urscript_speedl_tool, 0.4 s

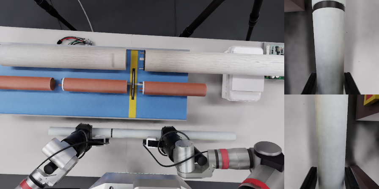R 129 999 -203, -18 97 17, 4 -16 99, 42. L -220 1000 -191, 20 97 15, -3 16 -99, 43. Camera 1095, 2 100 -2, 100 -2 0

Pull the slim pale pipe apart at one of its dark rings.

speedl(in_tool([0.005, 0.014, -0.058, 0.16, 0.00, 0.02]), a=5) # right
rq_move(255) # right
speedl(in_tool([0.018, -0.015, -0.056, -0.16, 0.00, -0.03]), a=5) # left
rq_move(255) # left
